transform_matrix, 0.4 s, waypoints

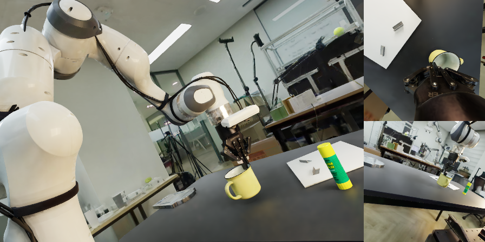R 585 -2 106, 0 1 -100, -94 34 0, 7. Camera -86 -463 286, 72 69 7, 64 -63 -44
matrix: -0.336 -0.942 0.004 0.585 -0.942 0.336 0.006 -0.002 -0.007 -0.002 -1.000 0.106; gripper: 0.007

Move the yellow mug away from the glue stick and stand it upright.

matrix: -0.195 -0.981 -0.004 0.587 -0.981 0.195 -0.004 0.148 0.004 0.003 -1.000 0.118; gripper: 0.000
